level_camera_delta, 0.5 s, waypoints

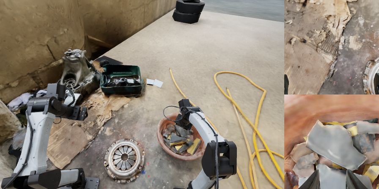R 293 755 428, 13 96 24, 84 2 -54, 32. L -335 578 387, 5 89 45, 99 1 -12, 98. Camera 882, 2 73 68, 100 -3 0

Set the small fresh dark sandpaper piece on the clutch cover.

R564538479499508496501 L500500500
